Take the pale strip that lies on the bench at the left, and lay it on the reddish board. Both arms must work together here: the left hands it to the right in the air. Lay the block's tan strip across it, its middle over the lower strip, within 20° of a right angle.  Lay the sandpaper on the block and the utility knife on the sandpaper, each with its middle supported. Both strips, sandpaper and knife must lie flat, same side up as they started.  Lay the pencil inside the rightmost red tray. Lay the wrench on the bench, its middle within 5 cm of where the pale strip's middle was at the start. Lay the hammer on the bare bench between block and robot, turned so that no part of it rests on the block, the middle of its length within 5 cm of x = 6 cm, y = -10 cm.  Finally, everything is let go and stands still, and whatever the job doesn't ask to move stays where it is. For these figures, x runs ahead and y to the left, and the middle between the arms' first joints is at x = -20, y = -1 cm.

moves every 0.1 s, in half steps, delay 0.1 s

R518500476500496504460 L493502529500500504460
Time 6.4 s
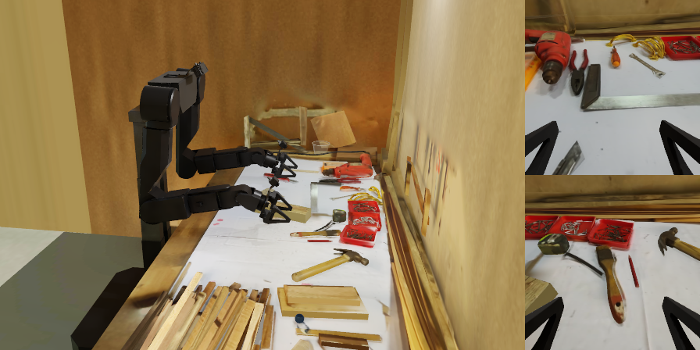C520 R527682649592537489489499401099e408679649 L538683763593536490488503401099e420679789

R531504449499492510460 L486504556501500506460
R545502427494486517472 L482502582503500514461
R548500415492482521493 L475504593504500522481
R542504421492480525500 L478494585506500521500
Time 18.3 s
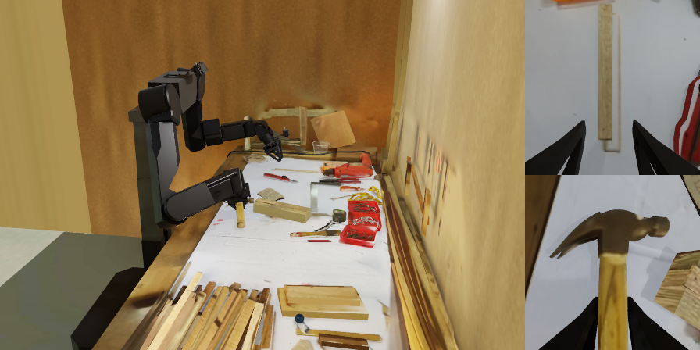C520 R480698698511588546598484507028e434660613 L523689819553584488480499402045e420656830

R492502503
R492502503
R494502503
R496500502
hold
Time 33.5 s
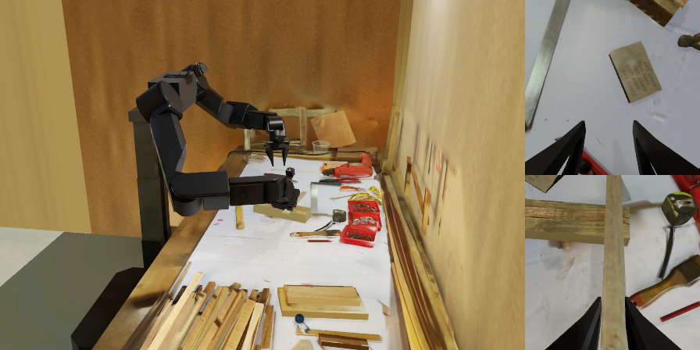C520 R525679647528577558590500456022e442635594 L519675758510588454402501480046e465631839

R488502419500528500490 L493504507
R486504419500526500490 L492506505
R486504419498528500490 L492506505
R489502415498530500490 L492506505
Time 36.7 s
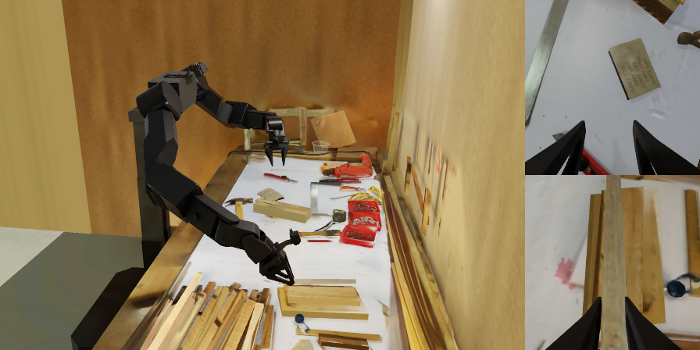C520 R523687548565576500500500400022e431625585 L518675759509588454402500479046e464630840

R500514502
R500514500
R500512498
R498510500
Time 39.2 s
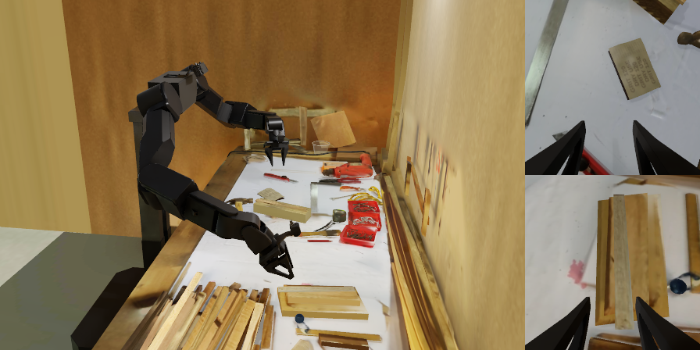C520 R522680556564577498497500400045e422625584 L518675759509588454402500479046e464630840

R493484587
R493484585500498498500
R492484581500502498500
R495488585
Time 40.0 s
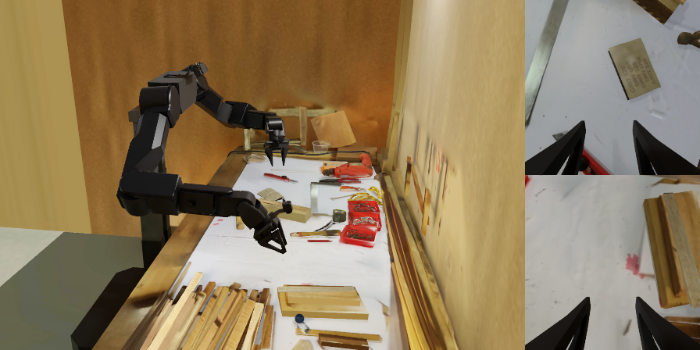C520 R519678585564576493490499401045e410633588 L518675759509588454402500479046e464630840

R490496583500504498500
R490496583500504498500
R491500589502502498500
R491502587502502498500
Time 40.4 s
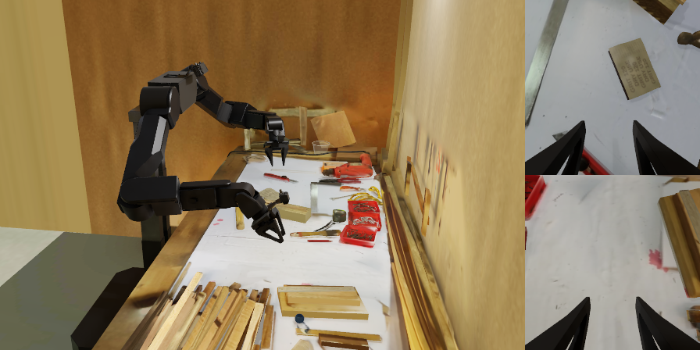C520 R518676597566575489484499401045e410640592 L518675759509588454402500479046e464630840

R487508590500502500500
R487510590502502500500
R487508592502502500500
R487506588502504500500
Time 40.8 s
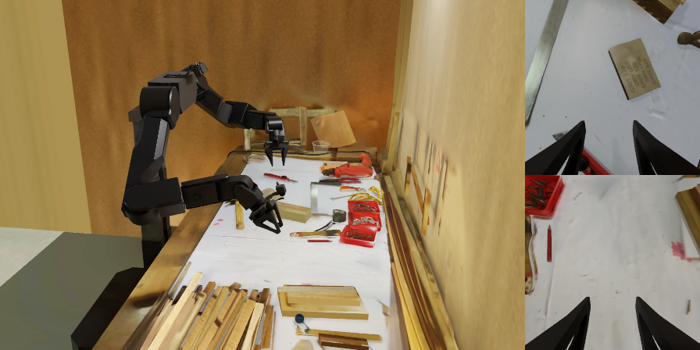C520 R516677611565575485479498402045e411648598 L518675759509588454402500479046e464630840

R491502591502502498500
R495498589502504496500
R495498589502504498500e523552552
R501492588502502496500
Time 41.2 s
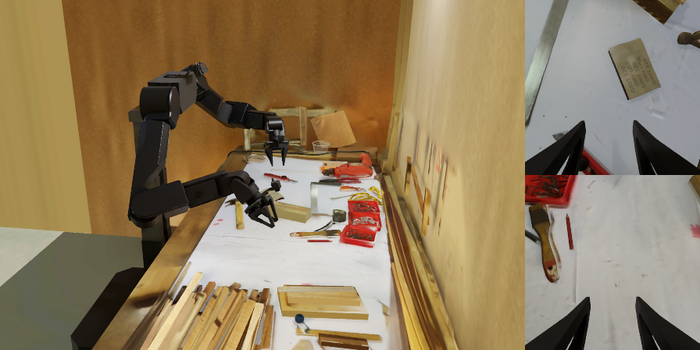C520 R512679628563575480473498404045e414657607 L518675759509588454402500479046e464630840

R503492588504504496500
R498492583502504496500
R501492586504504496500
R499494585502504498500
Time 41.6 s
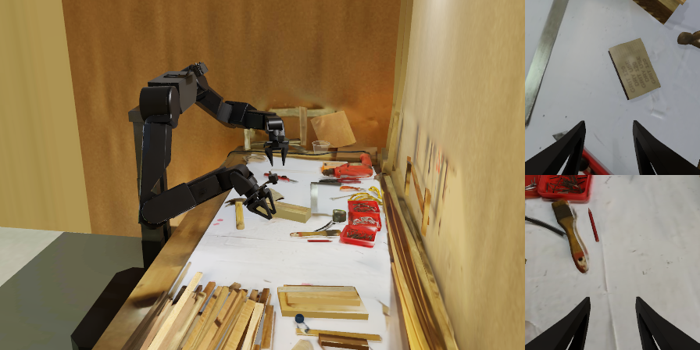C520 R510678641563574477468498405045e419665616 L518675759509588454402500479046e464630840

R501494586502504496500
R501494584504504496500
R499498585504504498500
R500496580502504498500
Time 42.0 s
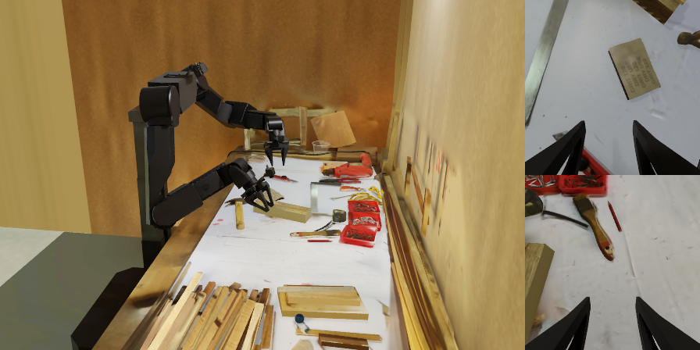C520 R509677658563573475463500407045e423673632 L518675759509588454402500479046e464630840

R500500582500504500500
R500504580500504500500e494538615
R500510580500504502500e479536629
R488516578504510504500
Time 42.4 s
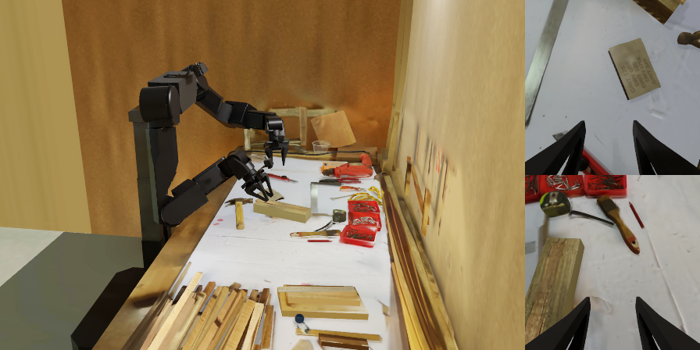C520 R509674673565571474462501408045e424678648 L518675759509588454402500479046e464630840

R483526570501508506500
R487524572499504506500e470508604
R486526580501502506500e467504612
R484528576505504508500
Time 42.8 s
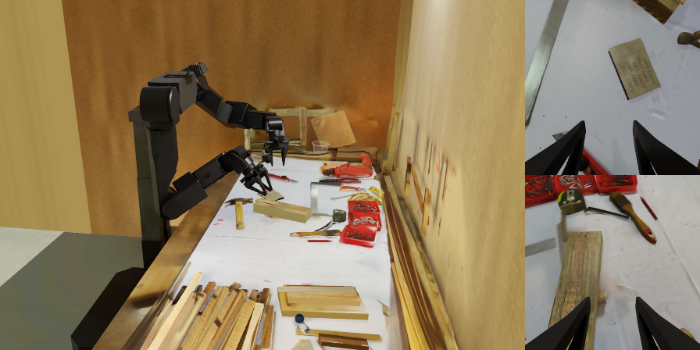C520 R507676688564572472457503410045e421681668 L518675759509588454402500479046e464630840

R491522545497502506500
R492520535494502505500
R490520541
R491520545
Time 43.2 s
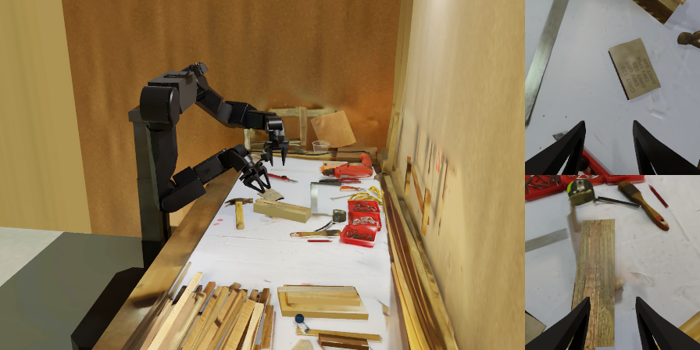C520 R506677694563572469455501411045e419681678 L518675759509588454402500479046e464630840

R492516525e499500508 Le500500500
R492516519
R496512517
R496514519
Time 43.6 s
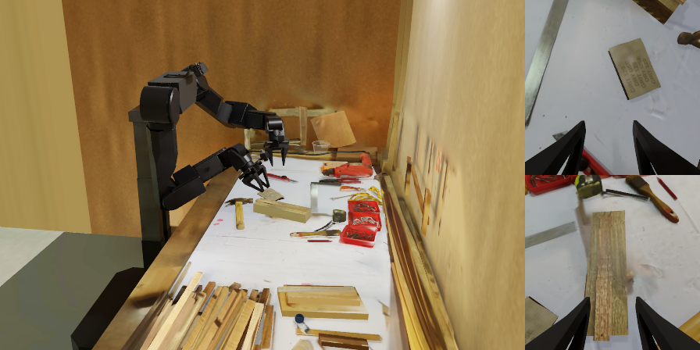C520 R506678697562572469455501411045e419680681 L518675759509588454402500479046e464630840

R495512515e504500502 Le500500500
R496512519
R498510516
R498510518
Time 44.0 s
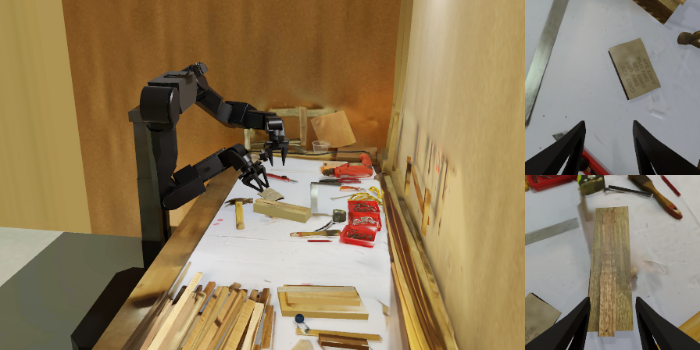C520 R505679700562572469455501411045e419680681 L518675759509588454402500479046e464630840

R498508516e506500501 Le500500500
R497508514
R501508506
R500508502
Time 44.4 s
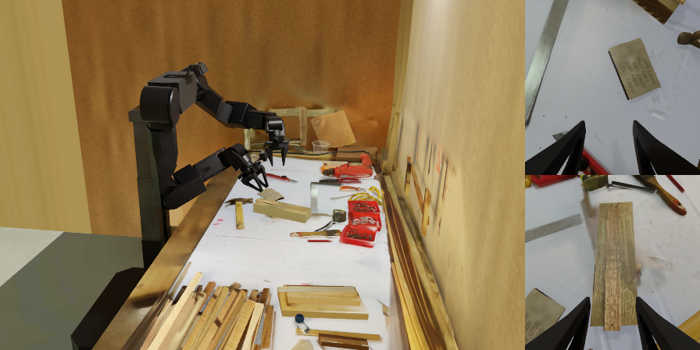C520 R504680702562573470455502411045e419680682 L518675759509588454402500479046e464630840

R500506502
R500506502
R500504502
hold
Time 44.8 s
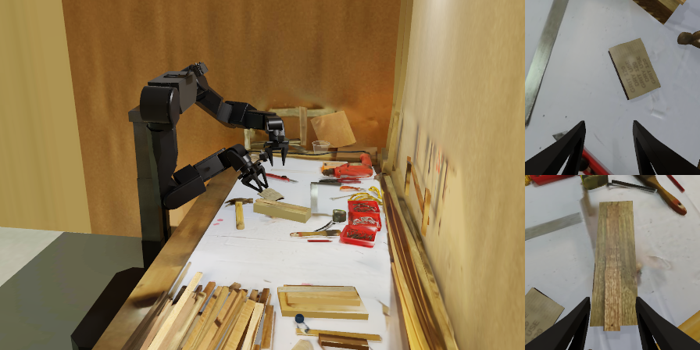C520 R504680702561573469455500411045e419680682 L518675759509588454402500479046e464630840

hold
hold
R502518500
R500534500
R498544500
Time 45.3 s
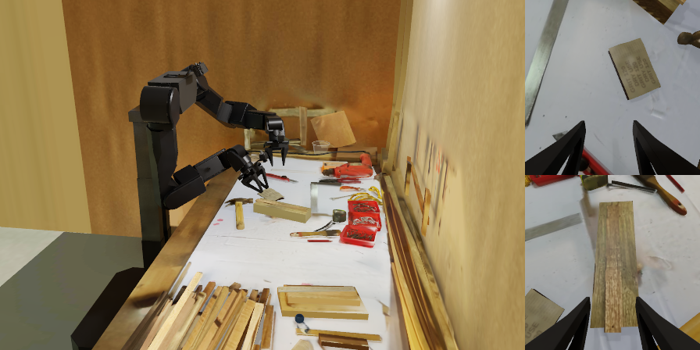C520 R505683702562572469455501411045e419680681 L518675759509588454402500479046e464630840

R496538496
R496526498
R498522500
R498520500
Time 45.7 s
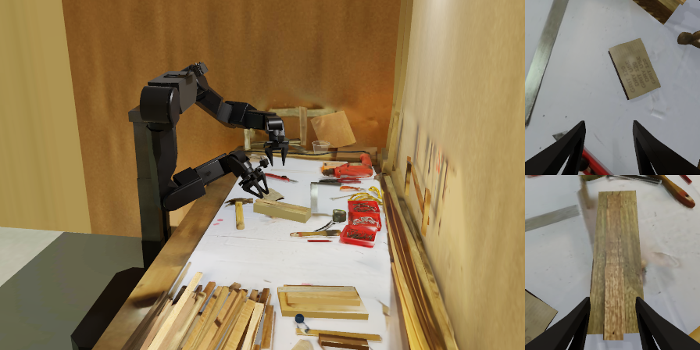C520 R505688702562572469455500411045e419681679 L518675759509588454402500479046e464630840

R498522498
R496522496
R496522496e512502479
R498520498e516502476
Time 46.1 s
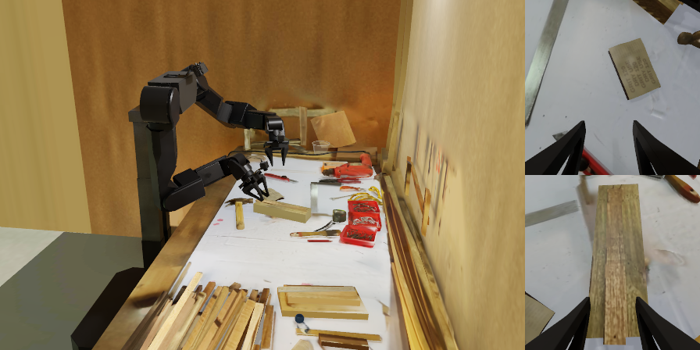C520 R504690702562572469454501411045e419681678 L518675759509588454402500479046e464630840

R502512498
R506502497
R504502498
R504502498
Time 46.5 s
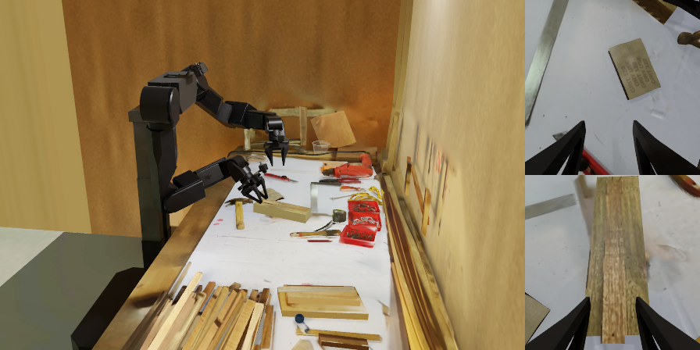C520 R504692702562572469455500411045e420681676 L518675759509588454402500479046e464630840

R504502498
R504502498
R502502498
R502502496
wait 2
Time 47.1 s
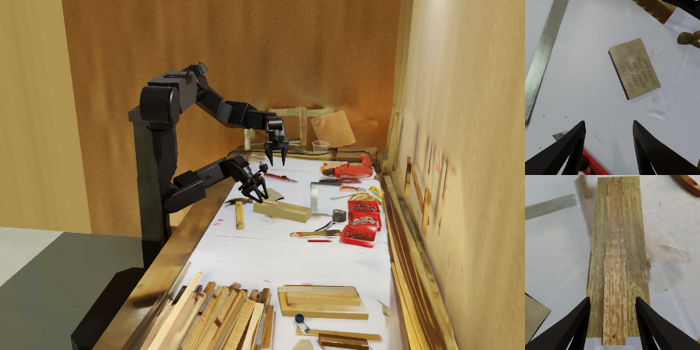C520 R505692702562572469455500410045e420681676 L518675759509588454402500479046e464630840

hold
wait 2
R498502498500502500460
R498502498500502500460
R498502500500500502469
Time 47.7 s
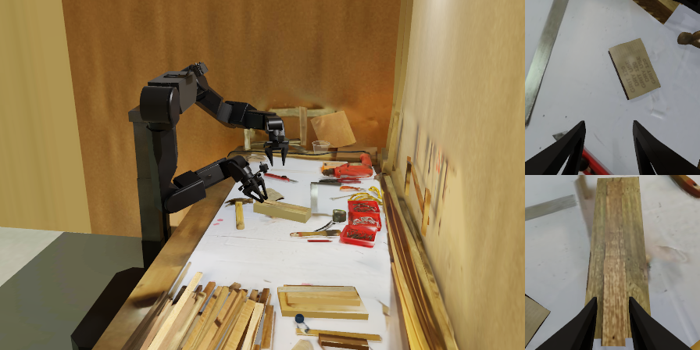C520 R505692702562572469455500411020e421681676 L518675759509588454402500479046e464630840

R498502502500500502480
R498502502502500500480
R498502502500500500480
hold
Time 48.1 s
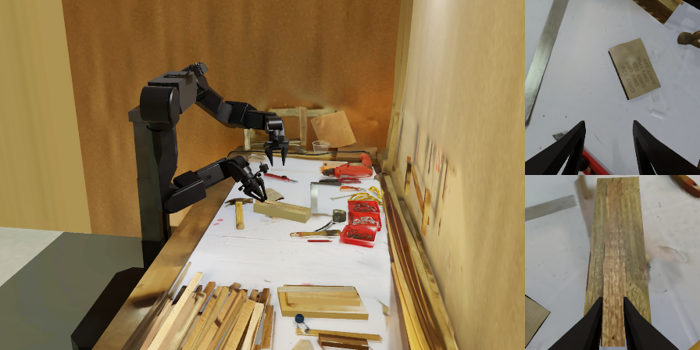C520 R505692702562572469455500411020e421681676 L518675759509588454402500479046e464630840

hold
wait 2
R498482500
R500466500
R509444485504504498490
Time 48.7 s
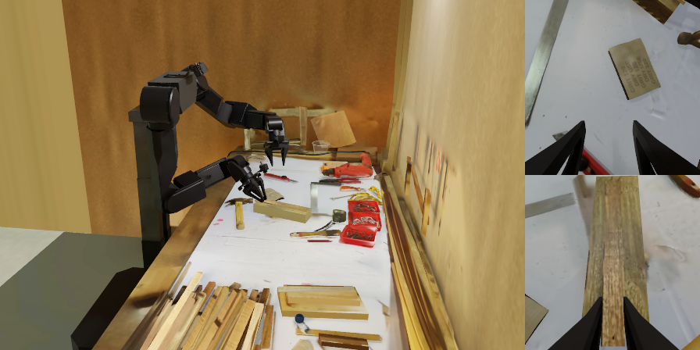C520 R504691702559574468456496410020e421681676 L518675759509588454402500479046e464630840

R516426464505508493490
R525426445507512489490
R530434435505514487490e503498512
R530448425503518490490e501500512
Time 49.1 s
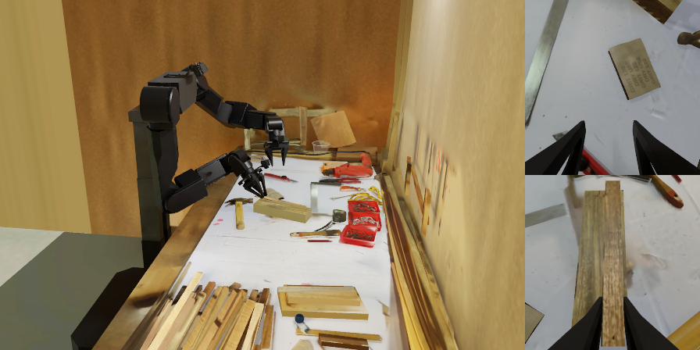C520 R507683691557574465451496413020e422681675 L518675759509588454402500479046e464630840

R522462423505522491490
R523468427503518492490
R528468423503516490490
R528474417501518492490e515500492
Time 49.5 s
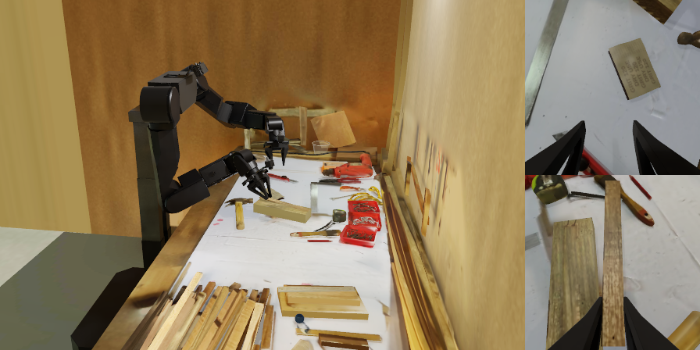C520 R510681680554574461443498418020e423681674 L518675759509588454402500479046e464630840

R526476417499520492490e512498501
R524478423503522492490
R527476431503520492490
R528480425501520494490
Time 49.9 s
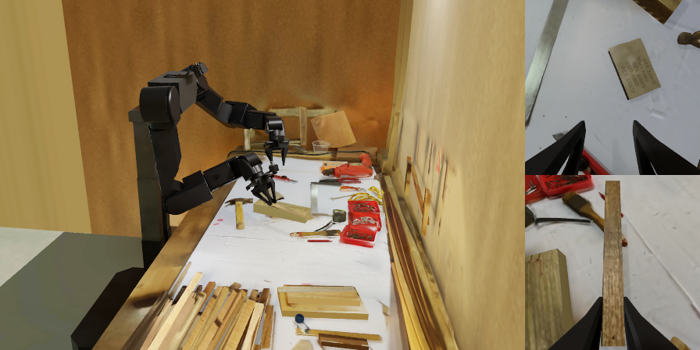C520 R513679665550573454433499426020e426681671 L518675759509588454402500479046e464630840

R526488419500520496490
R524488417500522496490e528496495
R524488421500522496490e528496501
R523490427502522496490
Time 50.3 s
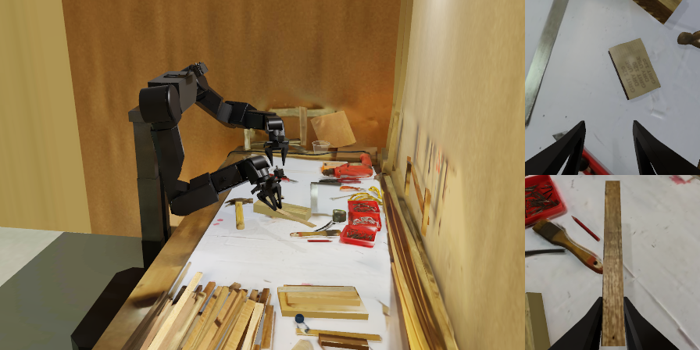C520 R517679647541573446422498438020e432680667 L518675759509588454402500479046e464630840

R527490433502520496490
R525488427500520496490
R524488419498522496490
R524488419500522496490e541488492
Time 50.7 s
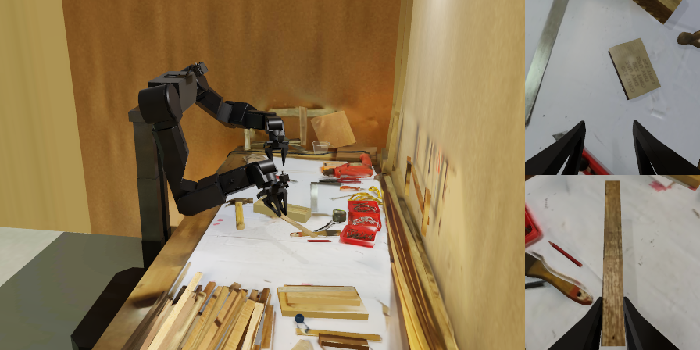C520 R521679636535573442415498447020e438678666 L518675759509588454402500479046e464630840

R524490423500522496490e544488498
R523492427502522496490
R525494431502520496490
R522490421500520496490
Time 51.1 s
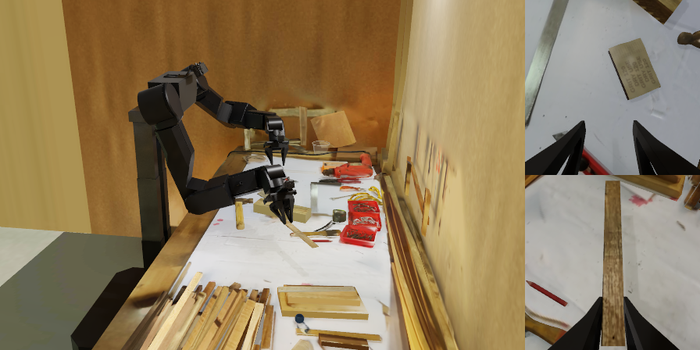C520 R525680620526574437408499461020e447675661 L518675759509588454402500479046e464630840

R522488417498520498490
R522488419498520498490e548478481
R524492423500520496490e551476485
R523494427502520496490
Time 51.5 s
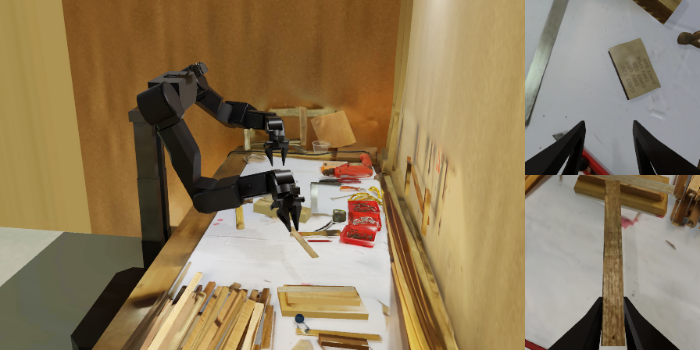C520 R528679607518573434404499472020e454672656 L518675759509588454402500479046e464630840

R521492426500518498490
R520490422500518498490
R520490422500518498490
R523492425500518498490
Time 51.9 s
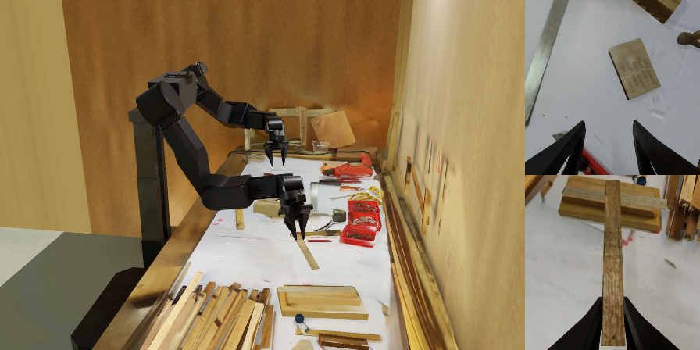C520 R532679593510573432401499484020e462666650 L518675759509588454402500479046e464630840

R523494425500516498490
R523498425500514500490
R520498424500514500490
R519504432502512498490
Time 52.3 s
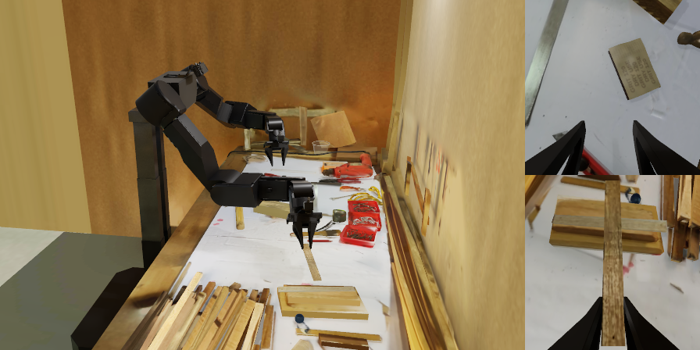C520 R536679578504572431400499494020e470658643 L518675759509588454402500479046e464630840

R516504442502510498490
R512506457502508500490
R508500477
R508502483
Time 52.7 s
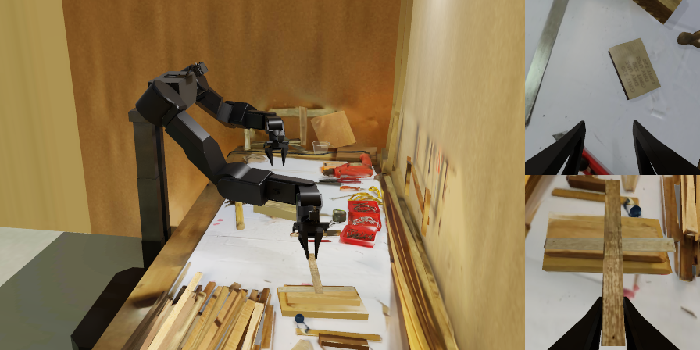C520 R538681569500573431400498498020e475651637 L518675759509588454402500479046e464630840

R508506481
R508504479
R508498479
R509496485
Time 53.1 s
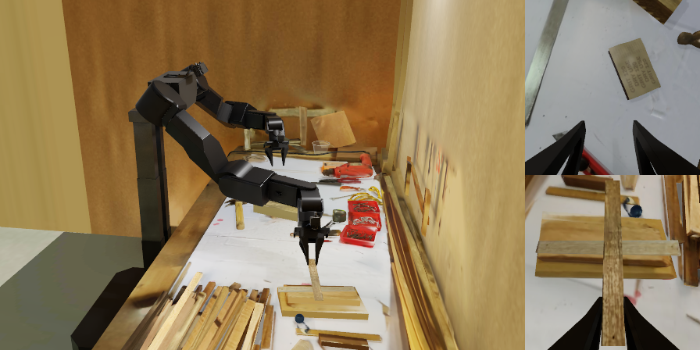C520 R538684566499573431400498499020e477649635 L518675759509588454402500479046e464630840

R509498491
R507502493
R507504493
R505500493
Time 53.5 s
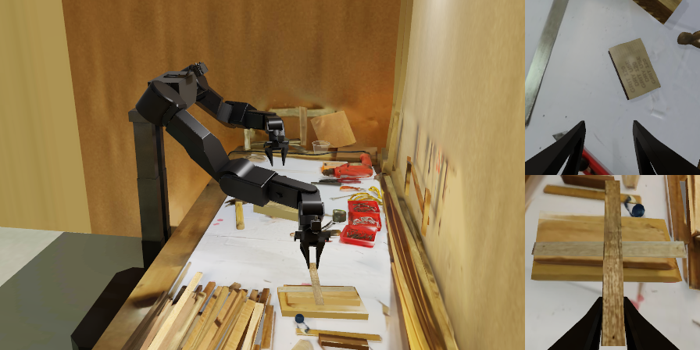C520 R538687565499573431400498499020e477648634 L518675759509588454402500479046e464630840

R506492495
R508486495
R508486495
R508486495
R508484495
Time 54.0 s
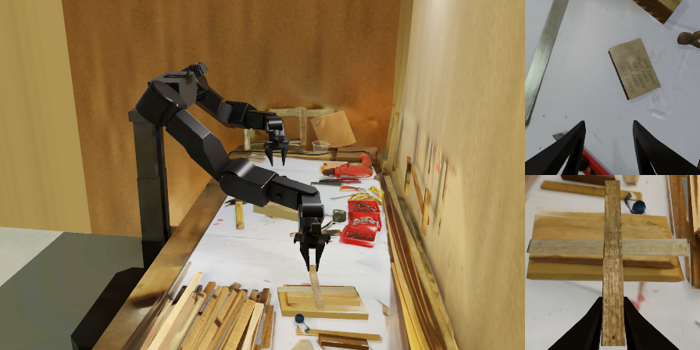C520 R538688565499573432400498499020e478648634 L518675759509588454402500479046e464630840

R506486495
R504490496
R502494498
R502494498
R500496498
R500496498
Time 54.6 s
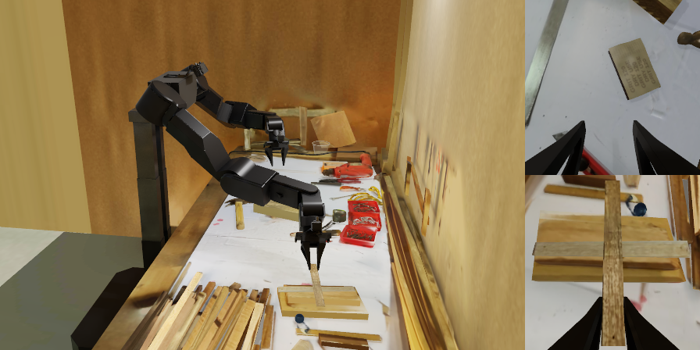C520 R539686564500573431400499499020e478647634 L518675759509588454402500479046e464630840

hold
hold
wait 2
R500508500
R500514500
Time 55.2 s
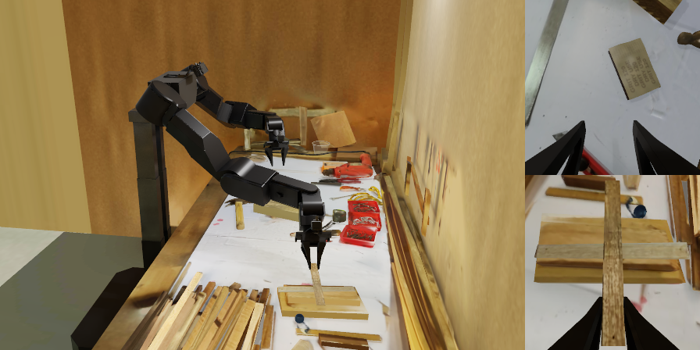C520 R539686564500572431400500500020e478647634 L518675759509588454402500479046e464630840

R498518504
R499522506
R501524508
R501520508
